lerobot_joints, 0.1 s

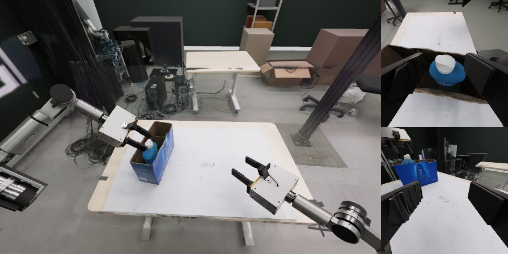R joints 114 -56 -95 -108 39 15 -3, 615 -192 167, 74 63 -21, 65 -76 0, 72. L joints 6 59 -70 -67 -85 85 56, 710 185 205, -5 -76 -65, -100 7 0, 61. Base. Camera 296 -2 680, 72 1 -69, 1 -100 0
{"right_j1.pos": 114.1, "right_j2.pos": -56.3, "right_j3.pos": -95.5, "right_j4.pos": -107.6, "right_j5.pos": 39.5, "right_j6.pos": 14.5, "right_j7.pos": -2.7, "right_grip.pos": 100, "left_j1.pos": 5.7, "left_j2.pos": 59.1, "left_j3.pos": -69.6, "left_j4.pos": -67.2, "left_j5.pos": -85.3, "left_j6.pos": 84.6, "left_j7.pos": 56.0, "left_grip.pos": 84, "forward.pos": 0.0, "left.pos": 0.0, "turn_left.pos": 0.0}

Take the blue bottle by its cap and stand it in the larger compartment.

{"right_j1.pos": 114.1, "right_j2.pos": -56.3, "right_j3.pos": -95.5, "right_j4.pos": -107.6, "right_j5.pos": 39.5, "right_j6.pos": 14.5, "right_j7.pos": -2.7, "right_grip.pos": 99, "left_j1.pos": 4.1, "left_j2.pos": 57.0, "left_j3.pos": -70.8, "left_j4.pos": -67.8, "left_j5.pos": -86.6, "left_j6.pos": 87.6, "left_j7.pos": 54.9, "left_grip.pos": 84, "forward.pos": 0.0, "left.pos": 0.0, "turn_left.pos": 0.0}
